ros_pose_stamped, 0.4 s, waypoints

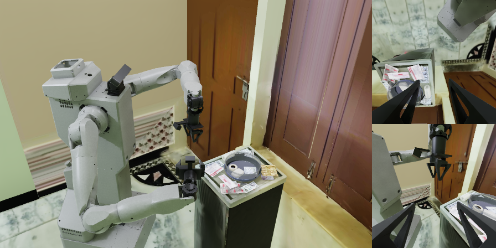R 525 -183 173, -22 97 0, 97 22 0, 89. L 492 -5 188, -6 -7 -100, -64 77 -1, 61. Base. Head 0 36. Camera 817 -1486 1309, -19 80 -56, 97 23 0
right_pose: {position: {x: 0.5252, y: -0.1826, z: 0.1734}, orientation: {x: -0.439, y: -0.553, z: -0.442, w: 0.554}}
right_gripper: {position: 0.0894}
left_pose: {position: {x: 0.4920, y: -0.0048, z: 0.1876}, orientation: {x: 0.340, y: -0.939, z: 0.022, w: 0.041}}
left_gripper: {position: 0.0613}
base: {forward: 0.0000, left: 0.0000, turn_left: 0.000}
head: {pan: 0.000, tilt: 0.620}

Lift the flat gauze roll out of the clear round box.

right_pose: {position: {x: 0.5252, y: -0.1826, z: 0.1736}, orientation: {x: -0.435, y: -0.555, z: -0.441, w: 0.556}}
left_pose: {position: {x: 0.4923, y: -0.0045, z: 0.1869}, orientation: {x: 0.343, y: -0.938, z: 0.026, w: 0.037}}
left_gripper: {position: 0.0624}
base: {forward: 0.0168, left: -0.0096, turn_left: 0.015}
